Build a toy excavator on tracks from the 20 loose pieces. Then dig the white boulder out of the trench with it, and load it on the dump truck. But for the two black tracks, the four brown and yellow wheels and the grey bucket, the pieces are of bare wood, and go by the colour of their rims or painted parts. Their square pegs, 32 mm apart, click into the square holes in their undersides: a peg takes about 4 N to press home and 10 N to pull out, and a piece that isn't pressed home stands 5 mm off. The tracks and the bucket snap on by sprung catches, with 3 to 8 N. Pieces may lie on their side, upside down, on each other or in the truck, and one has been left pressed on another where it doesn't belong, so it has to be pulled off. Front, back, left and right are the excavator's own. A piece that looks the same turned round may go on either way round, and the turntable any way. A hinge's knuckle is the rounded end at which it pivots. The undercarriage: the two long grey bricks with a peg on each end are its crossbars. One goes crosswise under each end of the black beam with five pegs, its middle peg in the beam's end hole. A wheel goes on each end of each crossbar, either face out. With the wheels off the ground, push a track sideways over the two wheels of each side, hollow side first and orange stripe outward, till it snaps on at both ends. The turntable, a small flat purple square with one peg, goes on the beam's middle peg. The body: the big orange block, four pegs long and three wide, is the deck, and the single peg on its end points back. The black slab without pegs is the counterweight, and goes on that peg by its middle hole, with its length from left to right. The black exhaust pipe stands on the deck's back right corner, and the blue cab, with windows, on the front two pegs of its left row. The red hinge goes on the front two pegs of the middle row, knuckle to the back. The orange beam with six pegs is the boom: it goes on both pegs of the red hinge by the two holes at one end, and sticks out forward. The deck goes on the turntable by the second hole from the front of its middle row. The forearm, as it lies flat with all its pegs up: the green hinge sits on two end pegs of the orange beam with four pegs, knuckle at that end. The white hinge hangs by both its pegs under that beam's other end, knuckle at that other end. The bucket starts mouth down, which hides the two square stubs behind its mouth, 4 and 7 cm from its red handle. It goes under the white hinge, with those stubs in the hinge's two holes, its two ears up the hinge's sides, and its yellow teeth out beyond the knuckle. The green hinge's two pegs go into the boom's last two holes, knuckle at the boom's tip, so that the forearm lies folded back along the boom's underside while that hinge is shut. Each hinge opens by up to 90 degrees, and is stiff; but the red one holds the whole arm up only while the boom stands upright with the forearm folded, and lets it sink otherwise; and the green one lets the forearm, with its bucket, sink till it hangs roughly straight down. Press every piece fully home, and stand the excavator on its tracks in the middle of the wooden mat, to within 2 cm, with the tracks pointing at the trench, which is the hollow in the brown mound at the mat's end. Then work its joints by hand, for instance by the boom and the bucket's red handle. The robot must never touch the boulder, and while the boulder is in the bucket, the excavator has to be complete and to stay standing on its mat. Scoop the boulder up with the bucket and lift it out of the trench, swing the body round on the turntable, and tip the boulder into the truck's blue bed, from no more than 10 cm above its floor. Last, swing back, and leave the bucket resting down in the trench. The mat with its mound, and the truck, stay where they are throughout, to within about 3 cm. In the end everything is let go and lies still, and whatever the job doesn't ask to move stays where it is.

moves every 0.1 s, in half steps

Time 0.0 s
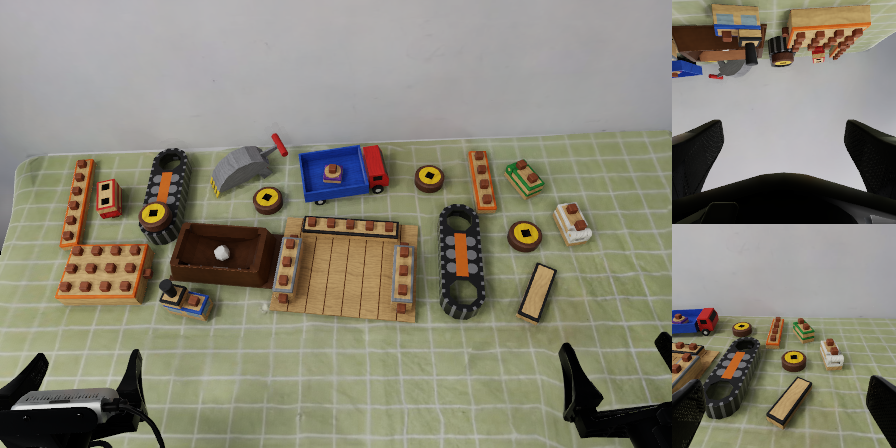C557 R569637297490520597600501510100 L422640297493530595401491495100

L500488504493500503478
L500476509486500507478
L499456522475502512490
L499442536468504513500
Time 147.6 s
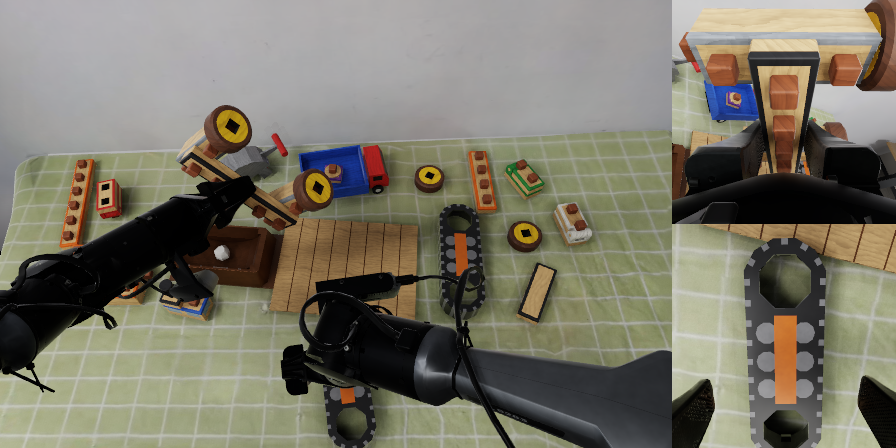C557 R495662298495598517599503513089 L465625345561532573566429476031

R497524493
R496518495
R495514498
R495514498
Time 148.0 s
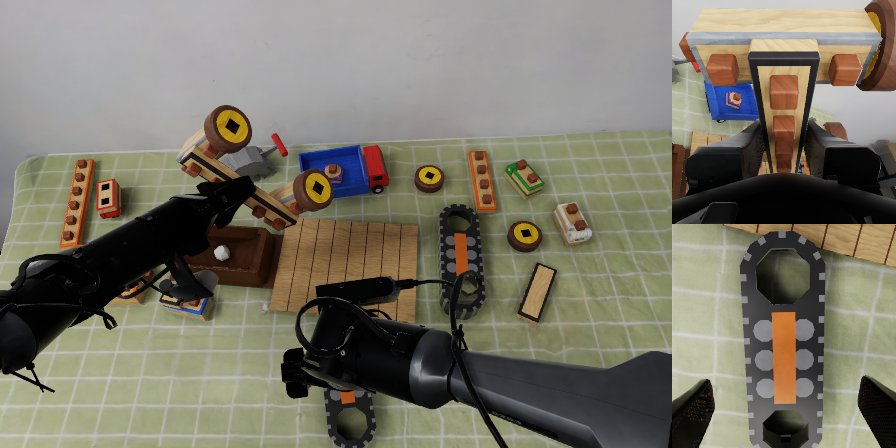C557 R495664298496598517599502512089 L465625345561532573566429476031

R495514498
R495512498
R497510499
R499506498
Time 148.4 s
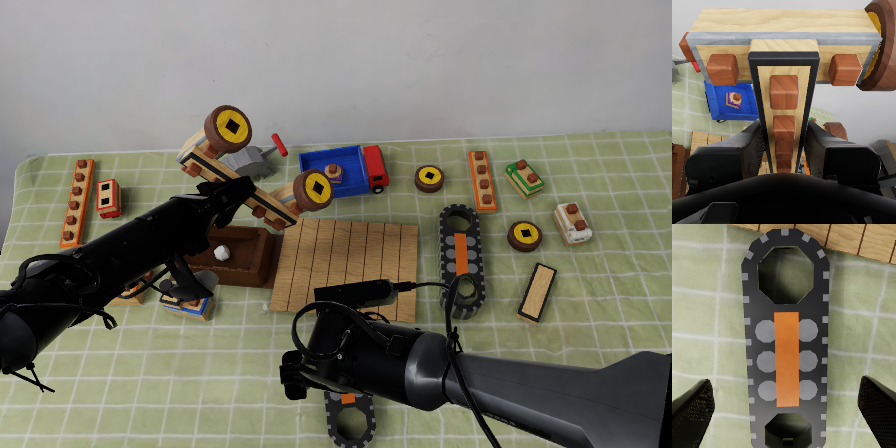C557 R495665297496598517599502512089 L465625345561532573566429476031

hold
hold
hold
hold
R501512502
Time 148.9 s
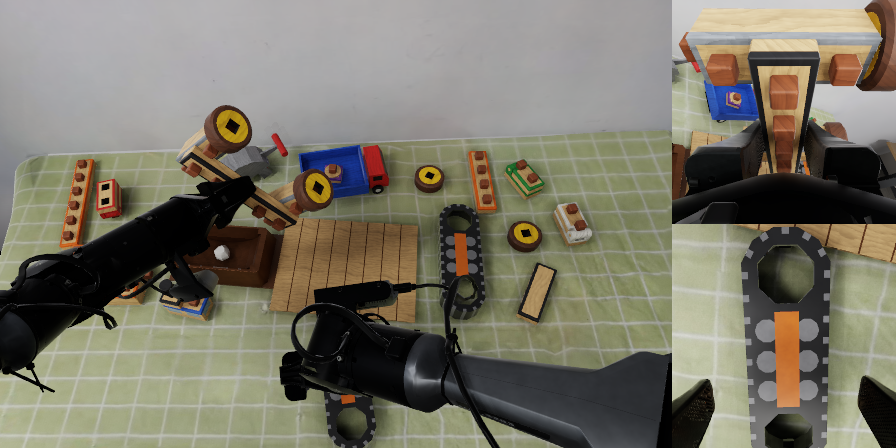C557 R494665297496598517599502512089 L465625345561532573566429476031

R502526504
R501540506
R502542508
R502538510
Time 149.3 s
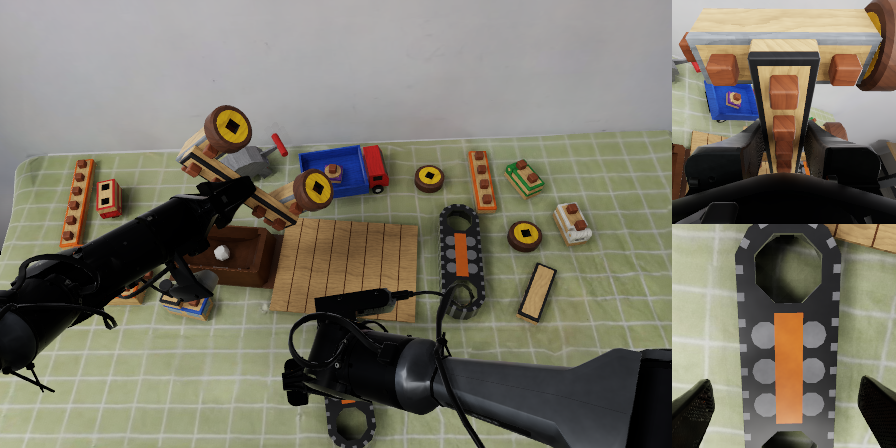C557 R494671297497598517599501513089 L465625345561532573566429476031

R502524510
R501518511
R500518509
R502518508
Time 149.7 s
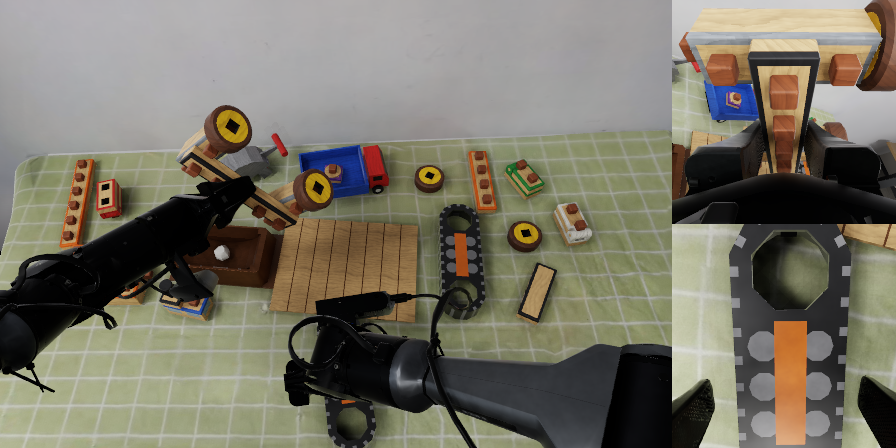C557 R494675298496598517599501514089 L465625345561532573566429476031

R502518508
R503512505
R503512505
R503514507
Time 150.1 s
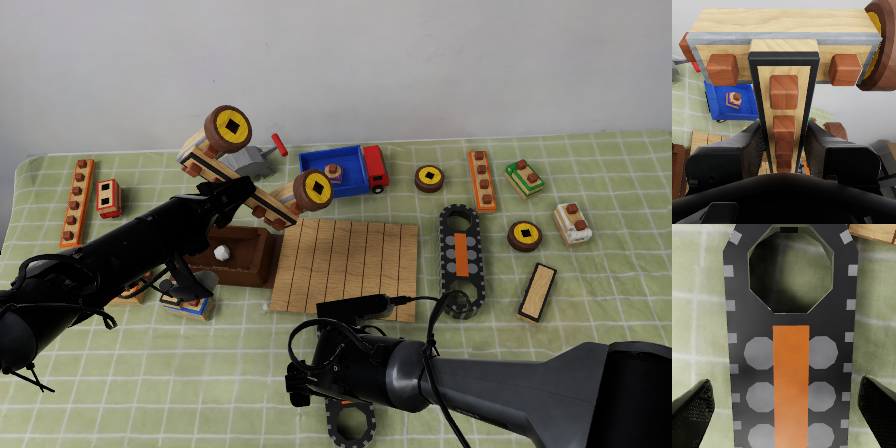C557 R494678298496598517599502514089 L465625345561532573566429476031

R502514508
R502508508
R503504505
R503500505
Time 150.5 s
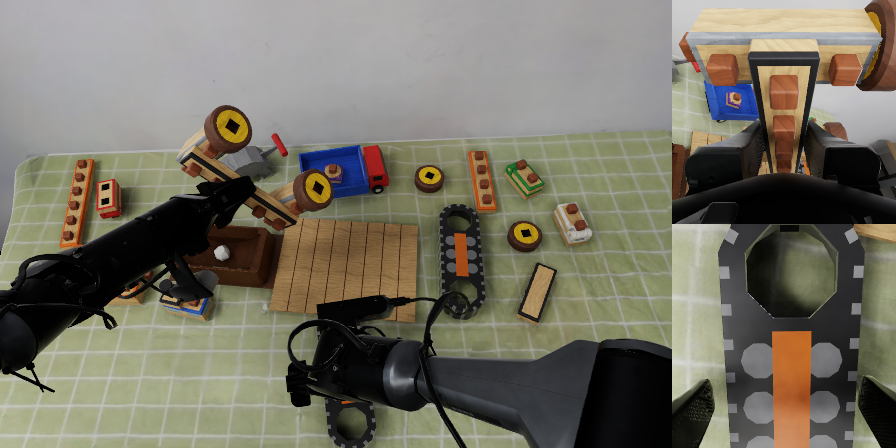C557 R494679299496598517599501513089 L465625345561532573566429476031

R503500505
R502500504
R504500503
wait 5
R500498500500500500461
R498498501500500500461
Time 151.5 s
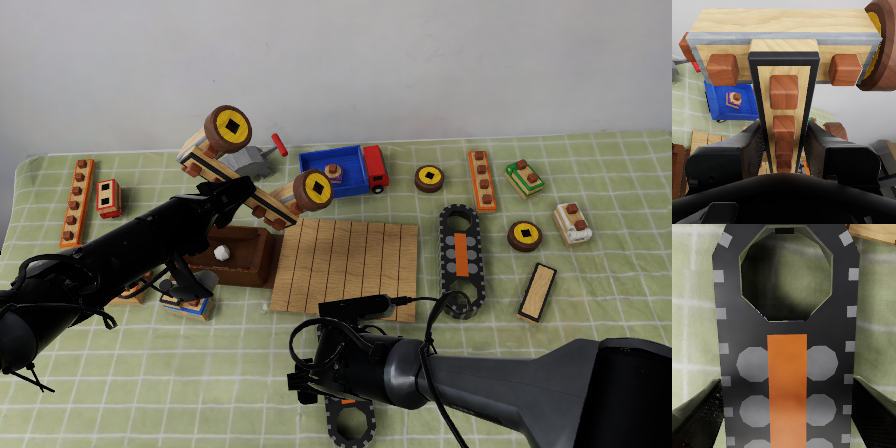C557 R495679299496598517599501513069 L465625345561532573566429476031

R498498501500500500476
R500498500500500500488
R500498500500500500488
R500498500500500500488
R500482500
R501466497
R501438506501494506490
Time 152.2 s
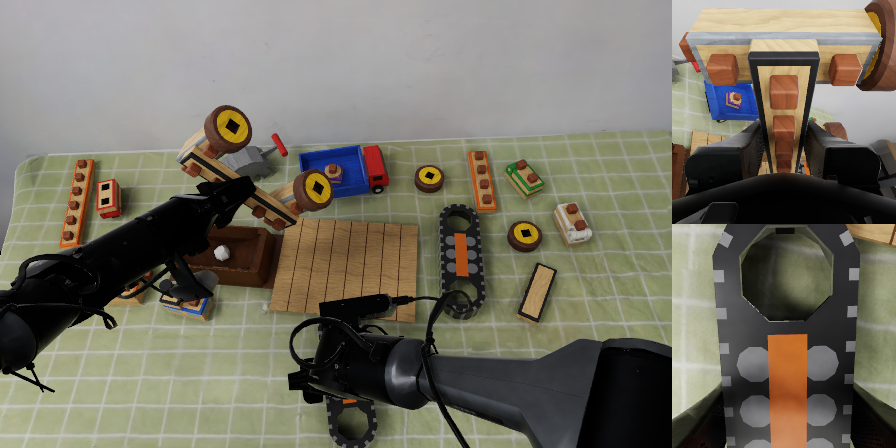C557 R495678299497598517599501513063 L465625345561532573566429476031

R500414513501488513490
R497430512501488513490
R500428515503484516490
R502422519504478518490
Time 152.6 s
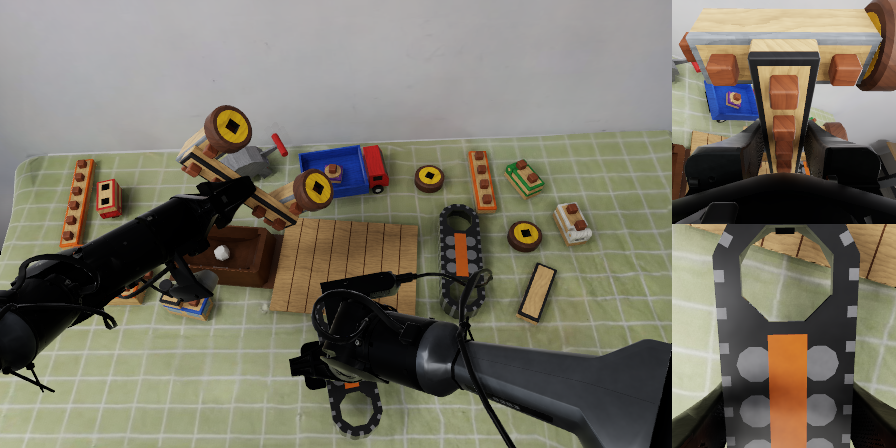C557 R495667302489598518598507520063 L465625345561532573566429476031

R504428518506480517490
R508426518508478518490
R512420516511476519490
R510430513510478517490
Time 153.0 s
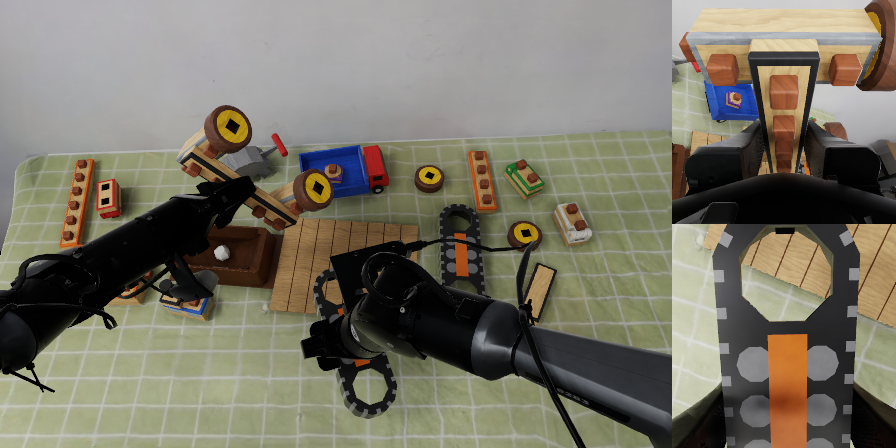C557 R498656306478596520594514532063 L465625345561532573566429476031

R509426515516478519490
R512420516518476520490
R509430515517480518490
R509426515520480519490
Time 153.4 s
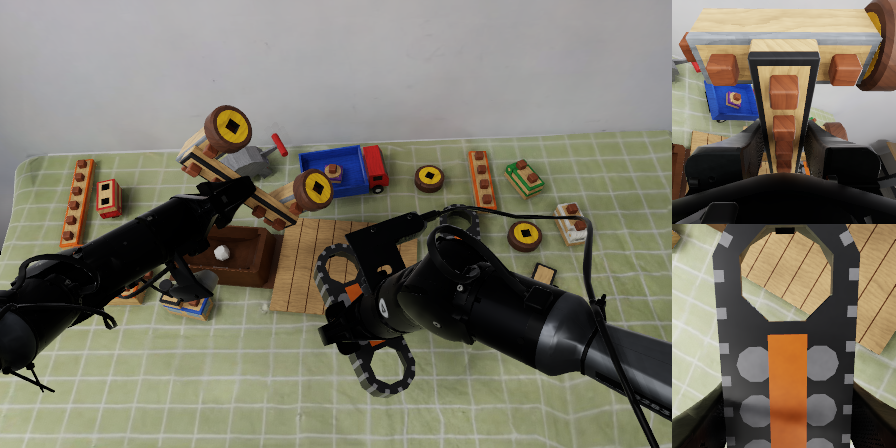C557 R501646308470592524589518543063 L465625345561532573566429476031

R514420516523478520490
R510432513521482517490
R512426512525482517490
R517418512528480518490
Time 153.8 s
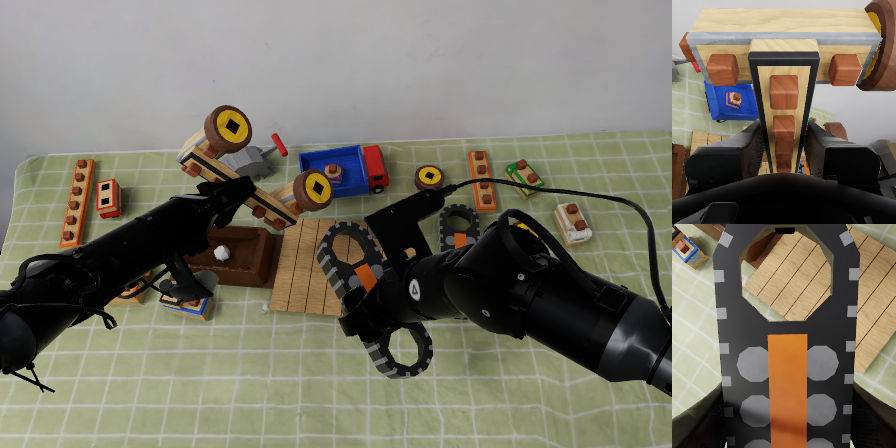C557 R505636311460586530582519555063 L465625345561532573566429476031

R513432509525484515490
R515426508527482516490
R519420509532482516490
R514434507526486512490
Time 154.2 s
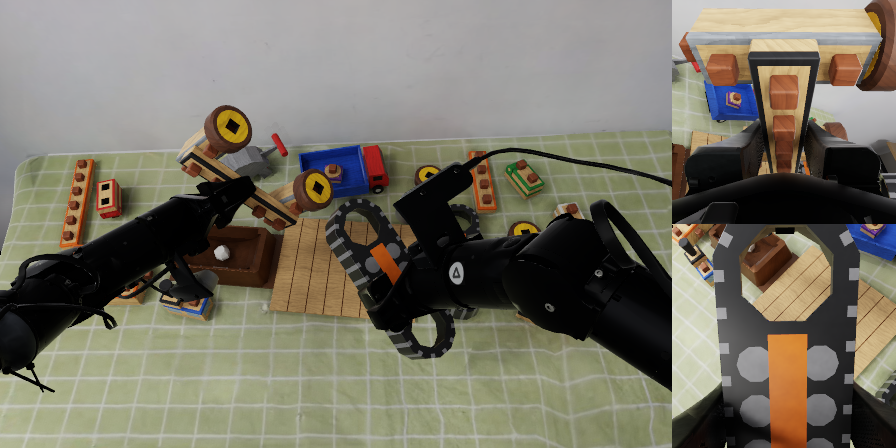C557 R509626312452580537575516564063 L465625345561532573566429476031

R516428506530486512490
R524422504536484512490
R532410503543482511490 L522500490500506500490
R534404502546484509490 L545500479500514500490
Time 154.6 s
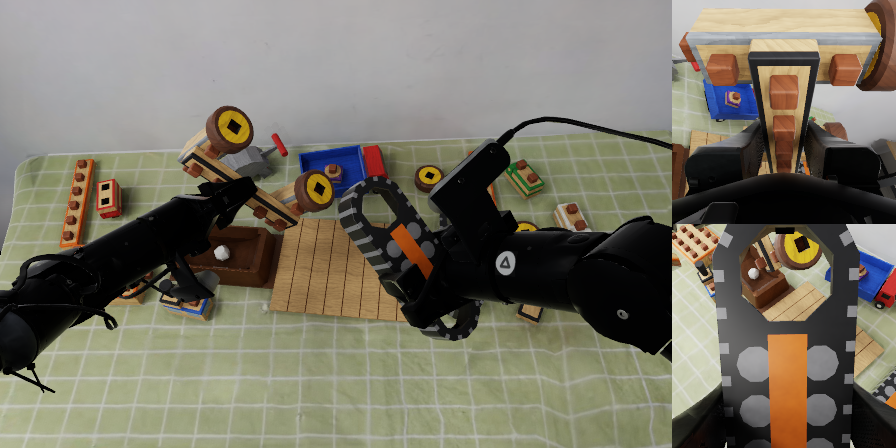C557 R514616313446571545568506573063 L467625344562532572566429475031

R523426502537488509490 L566500467500522500490
R511446504530492508490 L578498459499524498490
R503462505523494507490 L579498456499526498490
R495476509516496506490 L578496450501526497490
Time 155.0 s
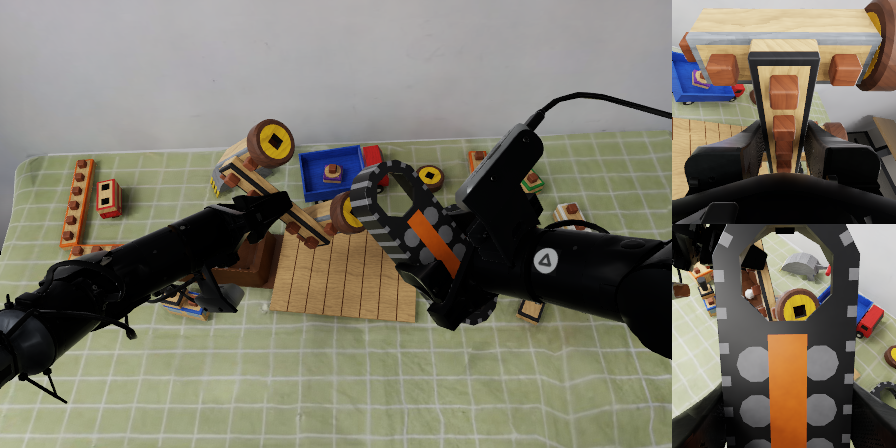C557 R517610313443564551564496576063 L478625338571532563562429466031

R490486511512498507490 L576496449501526497490
R486492513508500507490 L573496448499524498490
R488492512506500508490 L549496464499516498490
R489490510505500506490 L542496467499514498490
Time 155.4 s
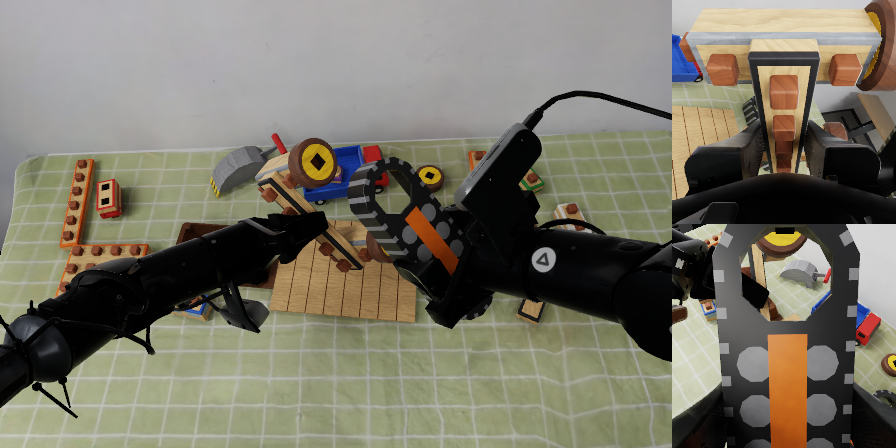C557 R516610315441562553564495577063 L489625331578532554557429459031

R490490507504500505490 L537498470499514498490
R492490506504502505490 L536498468499514498490
R494490505504500505490 L533498471499512498490
R494490505 L528498476499510498490
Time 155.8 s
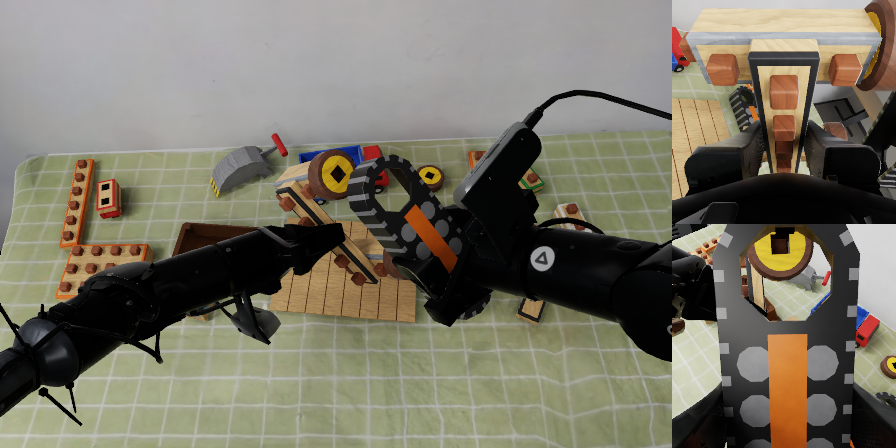C557 R516610315441561554564495576063 L494625326581532549554429455031

R495492503 L523500478499508498490
R494494501 L518500483499506498490
R496496502 L517502483499506498490
R497498499 L515504484497506499490
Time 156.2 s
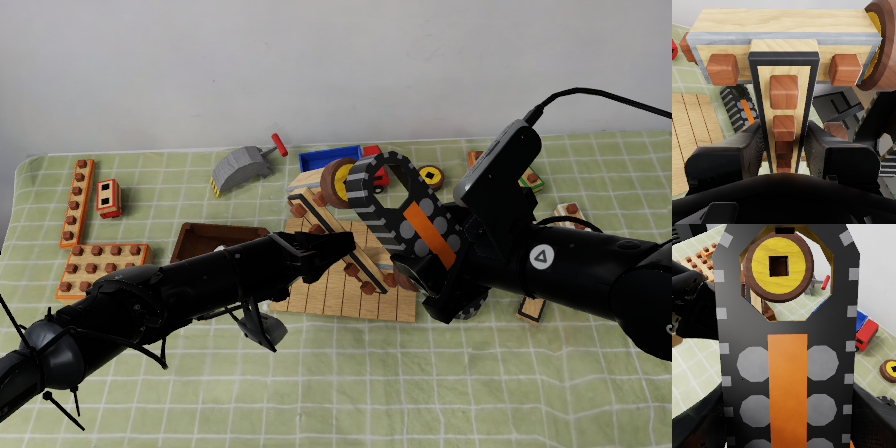C557 R515609316441560554564495576063 L497625324583532545553429453031

L515506484497506499490
L515506484496506497490
L512506488
L507506492
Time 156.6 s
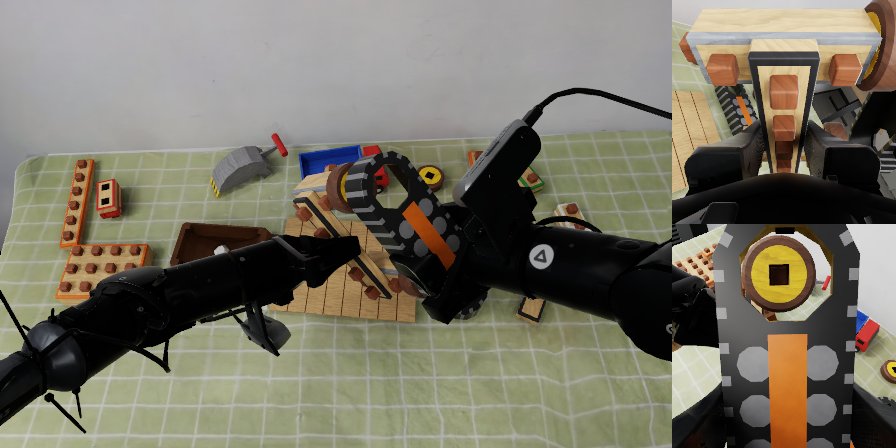C557 R515609316441559554564495576063 L498625323584532544552429452031

L506506493
L506506493
L506506493
L506506493
L505506496
L503506496
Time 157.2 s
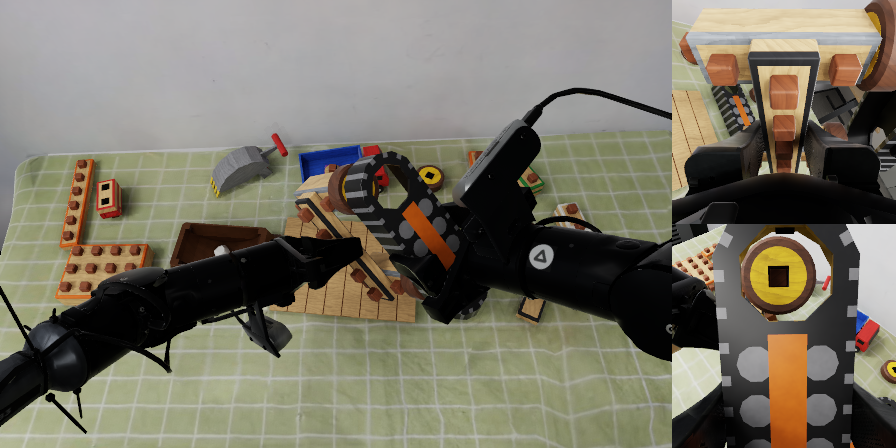C557 R515609316441559554564495576063 L498625322585531543551428452031

L501506497
L500504500
hold
hold
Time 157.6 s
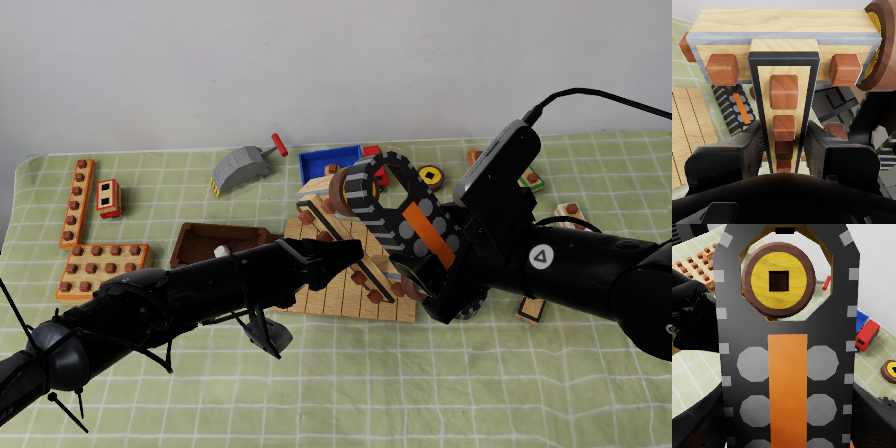C557 R515609316441559554564495576063 L499626322585531543550428453031

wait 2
R494502501496502502490
R487504501493504503490
R485506500491506504490
R489504505493506503490
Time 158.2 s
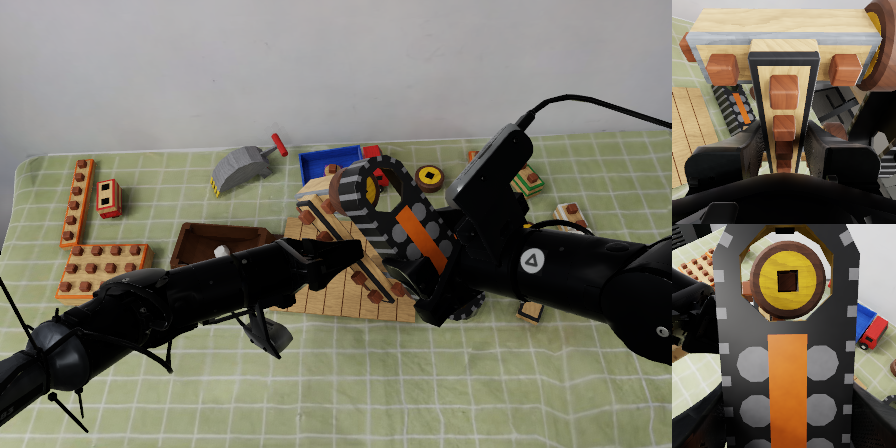C557 R513610315440560552565499576063 L499626322585531543550428453031

R491504509496504502490
R490506511498504501490
R490506511
R493502510
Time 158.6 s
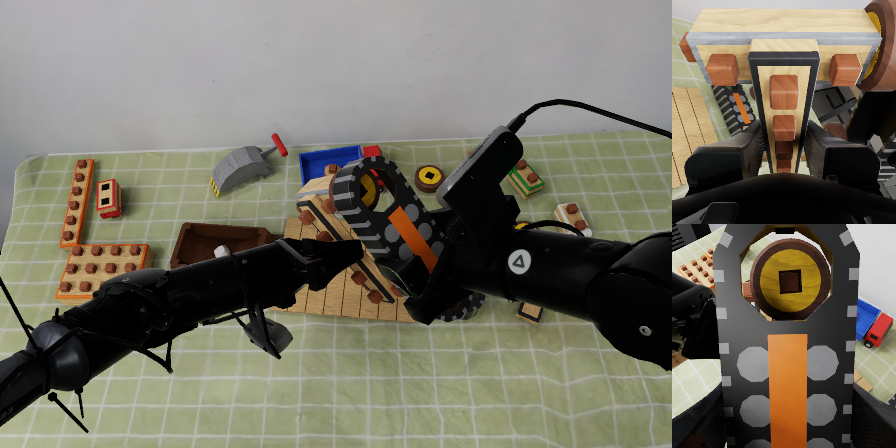C557 R512611315440561552566501575063 L499626322585531543550428453031

R497500508
R501500506
R501498506
R501498506
R501498506
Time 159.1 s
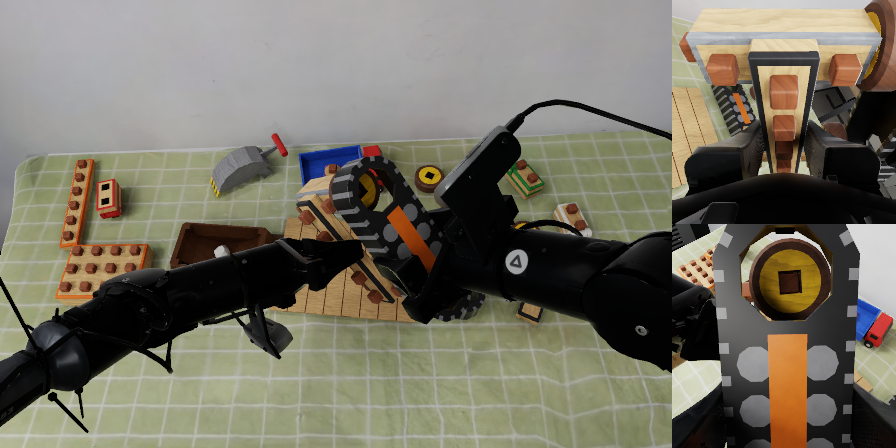C557 R511611315440561552566501575063 L499626322585531543550428453031

R500498504
R500498504
hold
hold
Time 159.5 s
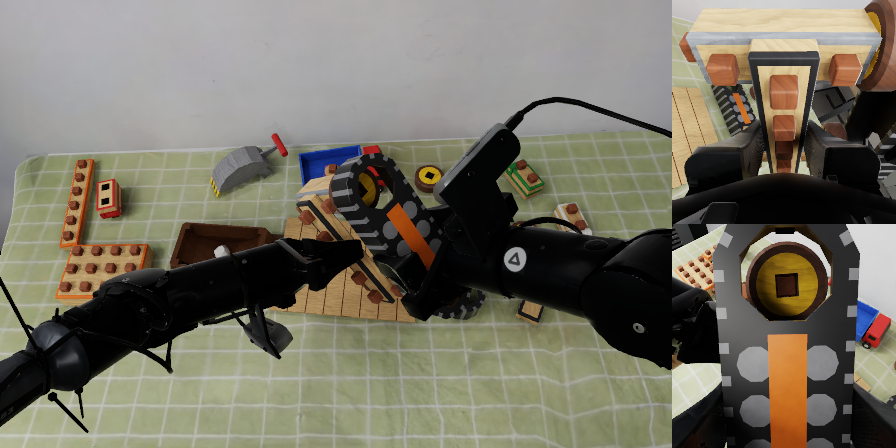C557 R511611316441561553567500574063 L499626322585531543550428453031

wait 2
R503502501500498500490
hold
R501504502500496500490
R501504502
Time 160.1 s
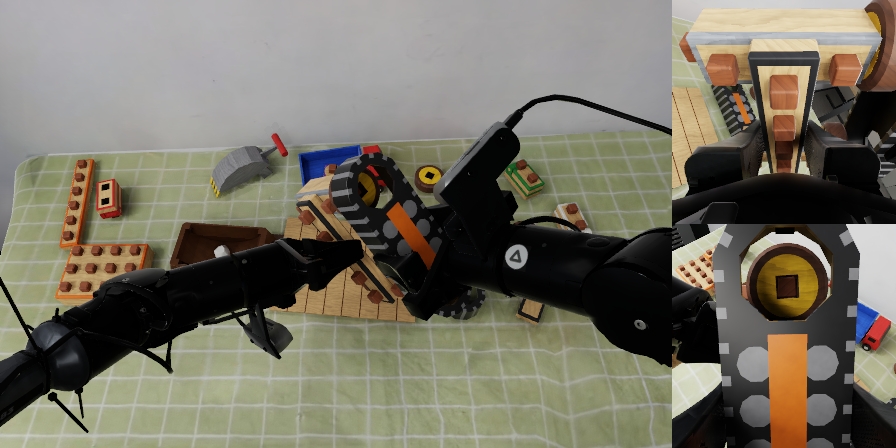C557 R511611316440560553566500575063 L499626322585531543550428453031

R500504500
R499504498
R499504498
R500504500
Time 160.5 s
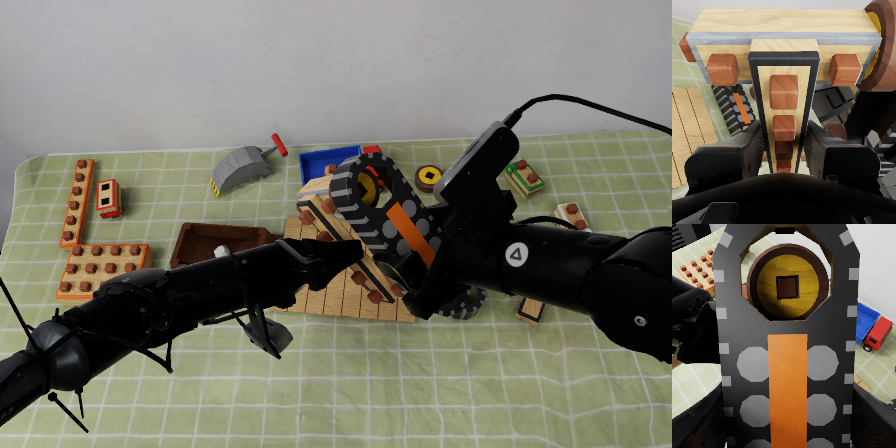C557 R511611316440560552565500576063 L499626322585531543550428453031

R500504500
R502504499
hold
hold
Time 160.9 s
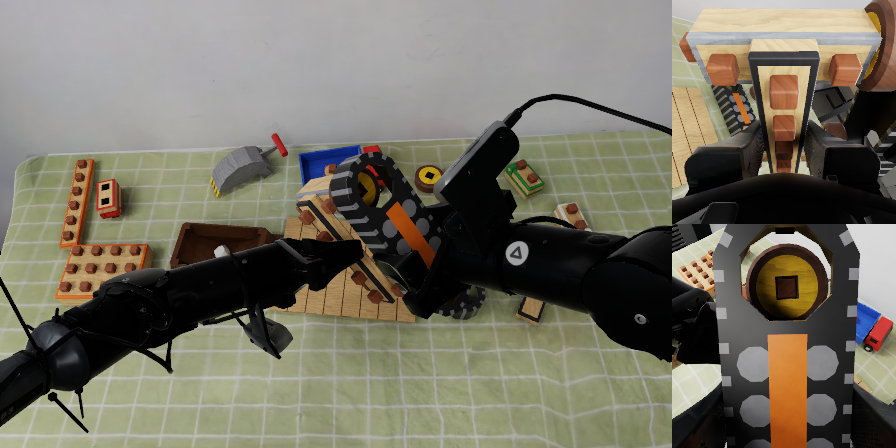C557 R511611316439560552565500576063 L499626322585531543550428453031

hold
hold
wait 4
R502500499502496499490
R504498500505494497490
